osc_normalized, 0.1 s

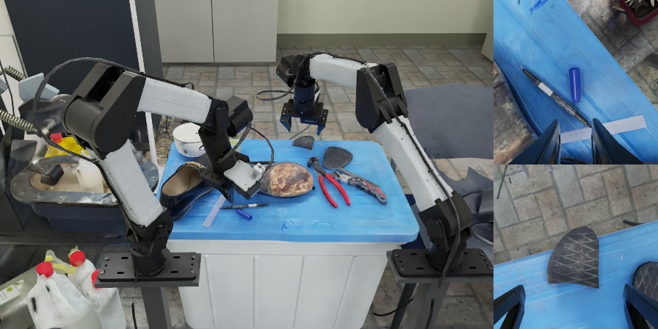R 491 -77 59, 30 -11 -95, -30 -95 2, 84. L 171 131 72, 7 -24 -97, -71 67 -22, 28. Camera -613 120 702, 82 -2 -57, -2 -100 0

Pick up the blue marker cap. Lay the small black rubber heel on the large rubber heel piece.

[0.000, 0.000, 0.000, 0.000, 0.000, 0.000, -0.72, 0.001, -0.003, 0.001, 0.000, 0.000, 0.000, 0.43]
